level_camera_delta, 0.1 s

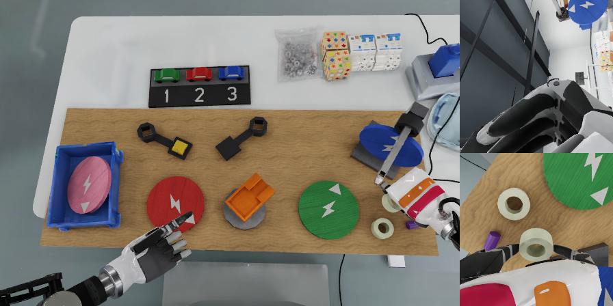R 324 810 183, 0 99 15, -66 -11 74, 43, tips -25 113 190, -27 174 197, -32 130 140, -50 131 138, -69 135 136. L -106 673 130, 72 -34 61, 11 92 38, 31, tips 25 121 190, 26 172 196, 33 132 139, 50 134 137, 68 137 135. Camera 875, -4 94 35, 100 4 0

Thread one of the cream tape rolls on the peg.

R474490487489518525457t500499500i500500500 L500500500500500500505t500501500i500500500
